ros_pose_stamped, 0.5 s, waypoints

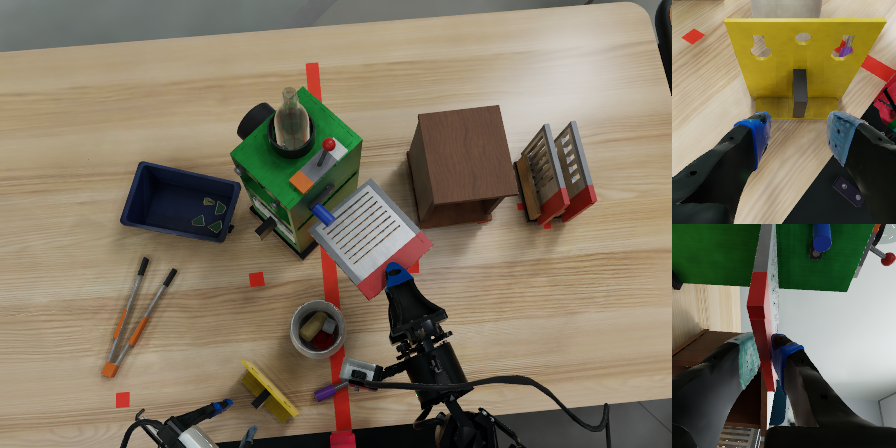R 270 -78 141, 96 27 -6, 5 5 100, 6. L 123 120 56, 57 -65 -51, -76 -65 -1, 37. Camera 149 0 813, 26 -3 -96, -10 -99 0
right_pose: {position: {x: 0.2704, y: -0.0781, z: 0.1412}, orientation: {x: 0.429, y: 0.587, z: 0.538, w: 0.426}}
right_gripper: {position: 0.0063}
left_pose: {position: {x: 0.1231, y: 0.1204, z: 0.0559}, orientation: {x: 0.788, y: -0.363, z: 0.453, w: 0.204}}
left_gripper: {position: 0.0372}

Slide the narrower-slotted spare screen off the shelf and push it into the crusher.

right_pose: {position: {x: 0.2799, y: -0.0693, z: 0.1383}, orientation: {x: 0.433, y: 0.581, z: 0.540, w: 0.429}}
right_gripper: {position: 0.0000}
left_pose: {position: {x: 0.1227, y: 0.1207, z: 0.0563}, orientation: {x: 0.783, y: -0.369, z: 0.458, w: 0.203}}
left_gripper: {position: 0.0370}
